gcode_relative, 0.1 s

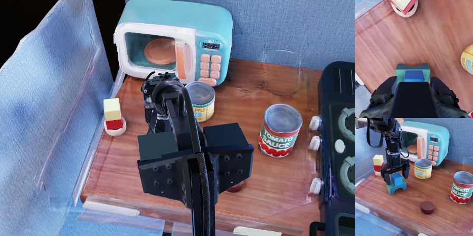R 327 126 54, 1 1 -100, 88 -48 1, 56. Camera -108 13 730, 58 12 -80, 21 -98 0

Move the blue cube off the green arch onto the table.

G91 G1 X0.0 Y0.0 Z0.0 A0.1 B-0.2 C0.2 S52.2
